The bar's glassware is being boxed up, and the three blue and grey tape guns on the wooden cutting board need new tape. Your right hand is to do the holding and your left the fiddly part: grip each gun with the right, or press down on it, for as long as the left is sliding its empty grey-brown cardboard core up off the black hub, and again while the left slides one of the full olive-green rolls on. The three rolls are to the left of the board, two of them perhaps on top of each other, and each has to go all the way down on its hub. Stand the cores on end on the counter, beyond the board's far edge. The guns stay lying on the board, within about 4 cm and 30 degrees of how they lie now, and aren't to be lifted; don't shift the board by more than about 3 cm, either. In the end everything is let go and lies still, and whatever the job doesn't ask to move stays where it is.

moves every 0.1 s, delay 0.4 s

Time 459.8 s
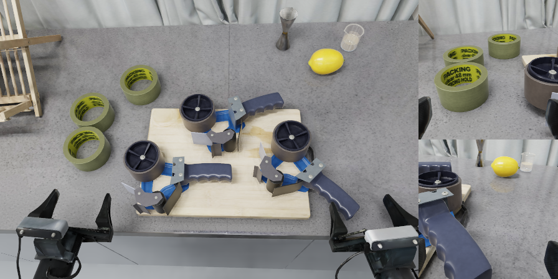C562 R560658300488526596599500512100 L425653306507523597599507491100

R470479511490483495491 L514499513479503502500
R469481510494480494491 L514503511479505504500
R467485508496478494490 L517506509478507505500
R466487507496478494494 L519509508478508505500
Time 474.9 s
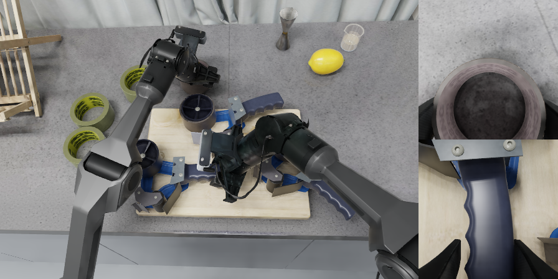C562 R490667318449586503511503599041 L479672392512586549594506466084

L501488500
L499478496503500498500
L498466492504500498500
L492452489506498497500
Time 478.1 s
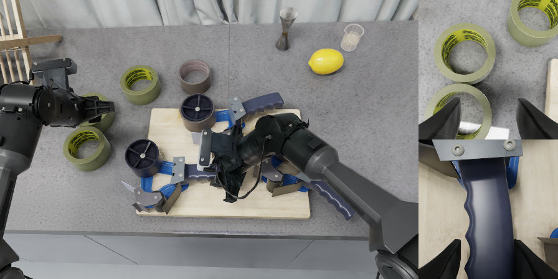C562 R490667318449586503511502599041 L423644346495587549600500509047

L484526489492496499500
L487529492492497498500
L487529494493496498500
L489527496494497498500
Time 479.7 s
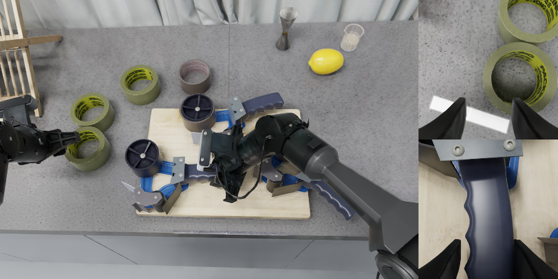C562 R490667318449586503511503599041 L405651330489590543597501525038

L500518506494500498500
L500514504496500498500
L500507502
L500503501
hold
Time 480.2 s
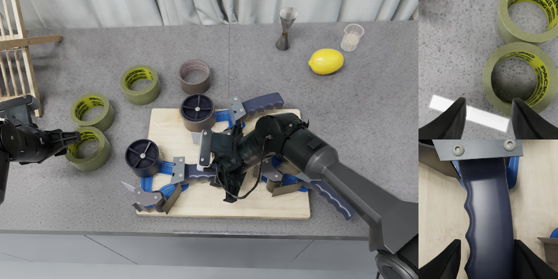C562 R490667318449586503511503599041 L405653331489591541597501525038

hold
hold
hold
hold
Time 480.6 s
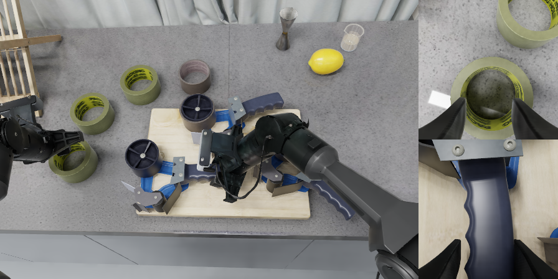C562 R490667318449586503511503599041 L406656332490592539597500524038

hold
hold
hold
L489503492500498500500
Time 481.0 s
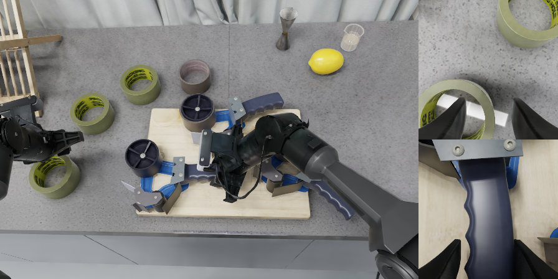C562 R490667318449586503511503599041 L406656332490592539597500525038

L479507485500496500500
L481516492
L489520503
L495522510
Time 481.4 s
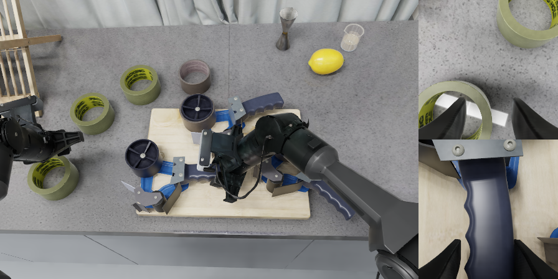C562 R490667318449586503511503599041 L405656332490592538597500525038

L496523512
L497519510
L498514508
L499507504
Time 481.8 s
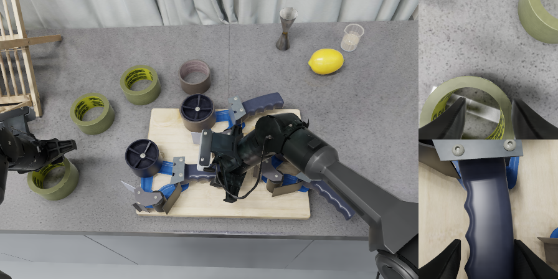C562 R490667318449586503511503599041 L400661329489592537596500528038

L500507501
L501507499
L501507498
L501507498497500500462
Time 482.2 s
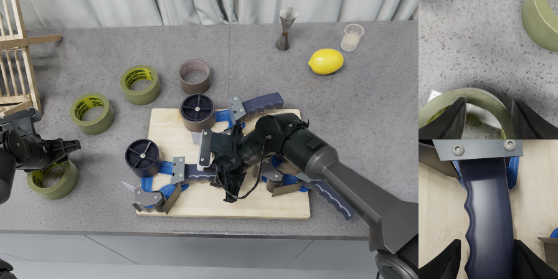C562 R490667318449586503511503599041 L399667333489591540596500528038

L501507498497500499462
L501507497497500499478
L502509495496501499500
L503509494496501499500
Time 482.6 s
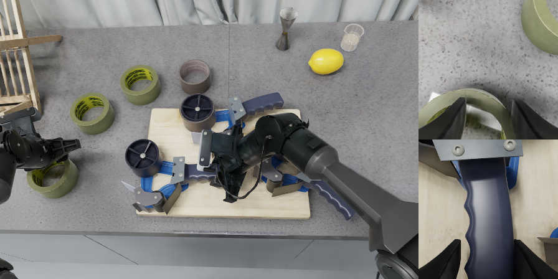C562 R490667318449586503511503599041 L399667334488591540596500528038

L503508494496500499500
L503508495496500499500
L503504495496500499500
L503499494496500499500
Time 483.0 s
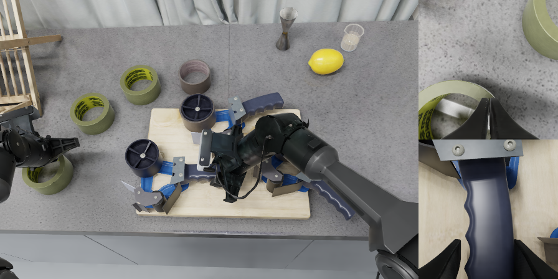C562 R490667318449586503511503599041 L398666335488590542596500528000

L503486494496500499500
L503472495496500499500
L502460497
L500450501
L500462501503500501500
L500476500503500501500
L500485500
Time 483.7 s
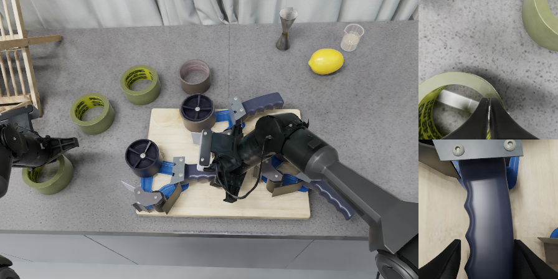C562 R490667318449586503511503599041 L399664333490593536596500528000

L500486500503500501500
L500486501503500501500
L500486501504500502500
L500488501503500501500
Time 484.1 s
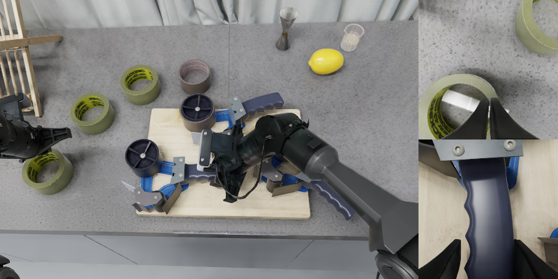C562 R490667318449586503511503599041 L399656333490593535596500527000

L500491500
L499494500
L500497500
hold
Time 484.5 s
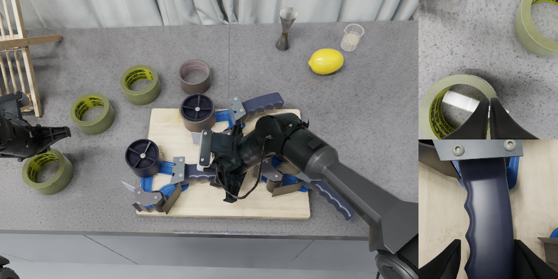C562 R490667318449586503511503599041 L399655333490593536596500527000

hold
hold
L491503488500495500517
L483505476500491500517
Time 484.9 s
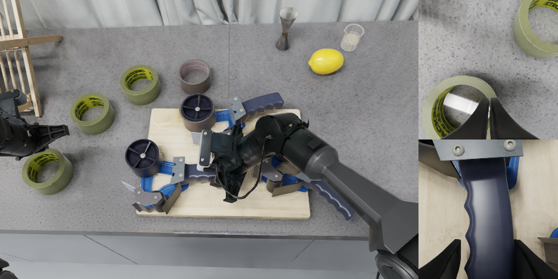C562 R490667318449586503511503599041 L399653333489592538596500527000

L478508470500488500511
L483507478500491500500
L485507483500492500518
L486507485500493501518
L486507485500493500508
L488507487500494500500
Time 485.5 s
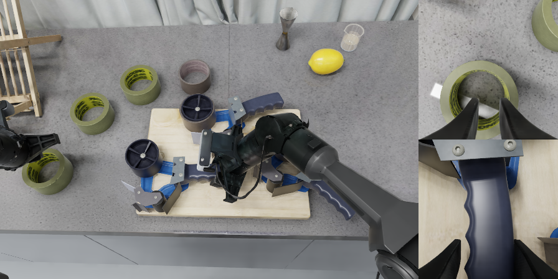C562 R490667318449586503511503599041 L394653326486592537594500535017

L490507490500495500500
L492506493500496500500
L492506494500496500500
L492506494500497500500
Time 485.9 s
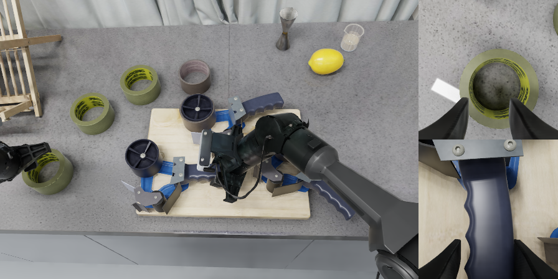C562 R490667318449586503511503599041 L390654321483592536591500543034

L493507494500497500500
L494507495
L496506498
L497505500
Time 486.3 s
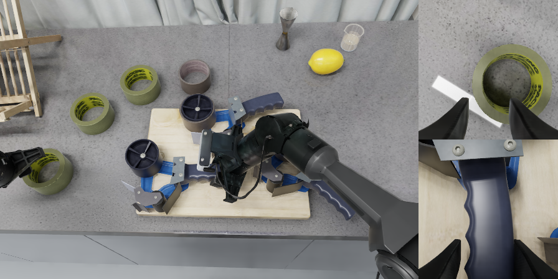C562 R490667318449586503511503599041 L388654318482592535588500547034

L498505501
L498505502
L499505502
L499505502
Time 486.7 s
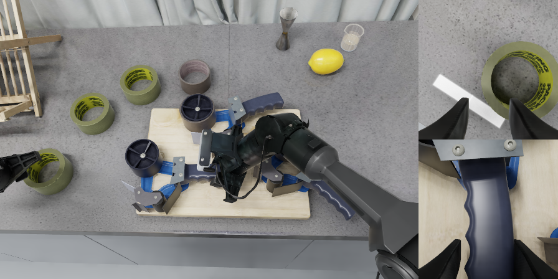C562 R490667318449586503511503599041 L386655316480592535587500549034

L499505502
L499504501
L499503501
L500503500
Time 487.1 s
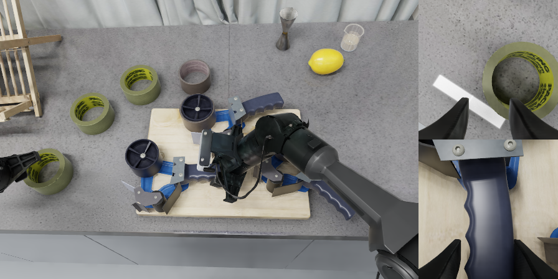C562 R490667318449586503511503599041 L386655316480592535587500549034

L500502500
hold
hold
hold
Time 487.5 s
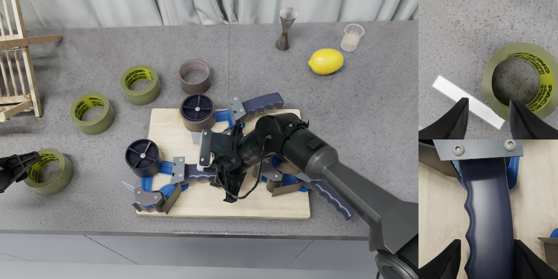C562 R490667318449586503511503599041 L386655316480591535587500549034

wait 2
L497512504
L494524509
L492531511
L492531512
L494523510
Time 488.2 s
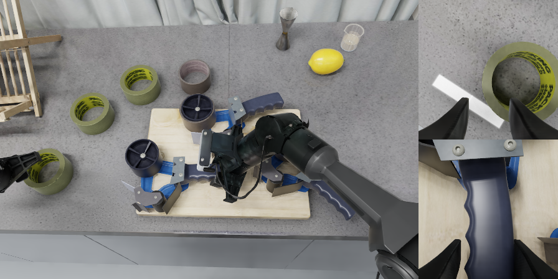C562 R490667318449586503511503599041 L386656316481592535587500549034

L495516508
L498507505
L499502502
hold
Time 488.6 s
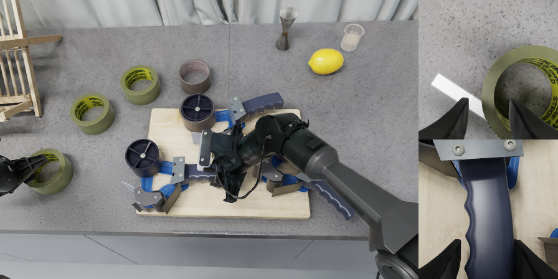C562 R490667318449586503511503599041 L383666319481592534587500549034

hold
L501499500500499501466
L501499500500499501466
L500499500500499501482
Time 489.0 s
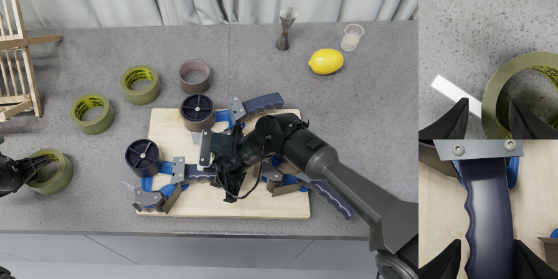C562 R490667318449586503511503599041 L382669321481592534587500549034

L500499500500500500488
L501499500500500500488
L501499500500500500488
L500495500
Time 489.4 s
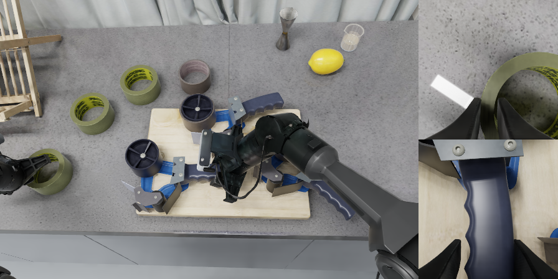C562 R490667318449586503511503599041 L382669321481592534587500550013

L501490500
L501477500
L500463500
L499454501
L500451500
L500465499
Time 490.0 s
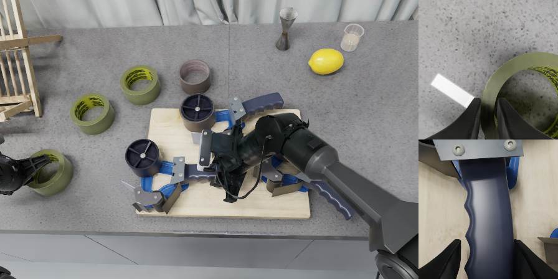C562 R490667318449586503511503599041 L383669321481592533587500550013

L500479498
L500489498
L500492499
L499491500
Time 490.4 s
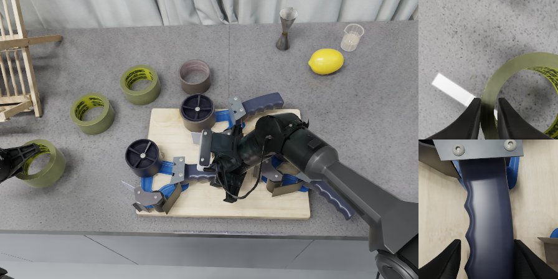C562 R490667318449586503511503599041 L383657322482592533587500549013

L499491500
L499493500
L499495500
L499498500
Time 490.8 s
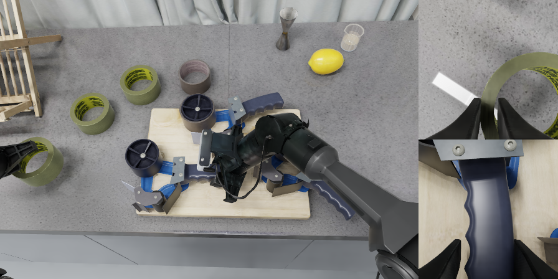C562 R490667318449586503511503599041 L383655321482593533587500549013

hold
hold
hold
L518486503503507501490
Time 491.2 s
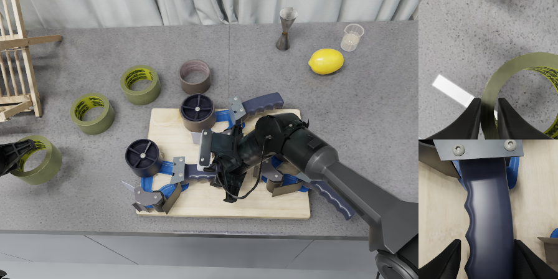C562 R490667318449586503511503599041 L383653321481592534587500549013

L537473507506514502490
L547472509507518503490
L549477510506518502490
L545485510504517501490
L544491511503517500490
L545496511502516500490
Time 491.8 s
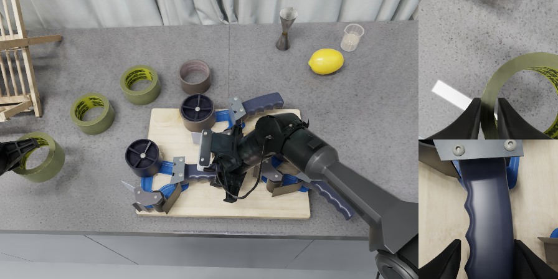C562 R490667318449586503511503599041 L388648322482590539590500543013

L545499511502516500490
L545501511502516500490
L544502510501516500490
L543503511501516500490
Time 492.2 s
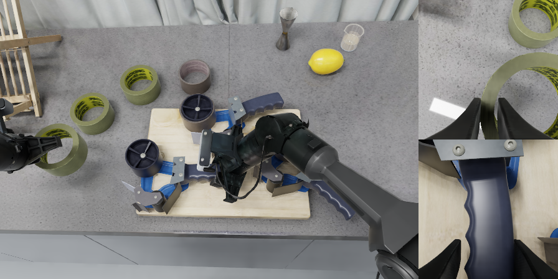C562 R490667318449586503511503599041 L403643324489588546597500525013

L543503512502516500490
L541503512502515501490
L536504513502513501490
L530505513501511501490
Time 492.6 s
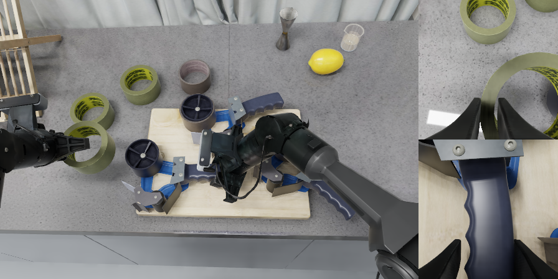C562 R490667318449586503511503599041 L419642326498587549600499507013

L519504512501507500490
L516506511502506500490
L515508510502506500490
L515510510502506500490
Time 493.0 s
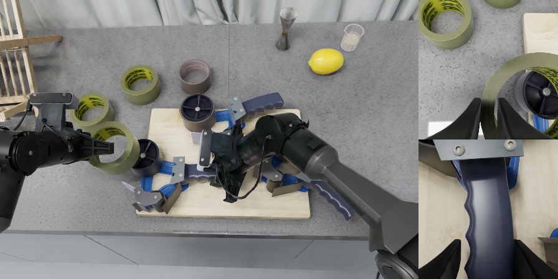C562 R490667318449586503511503599041 L431642326505587549600499490013

L514512509501506501490
L513512509501506501490
L512511508501505501490
L511511508501505501490
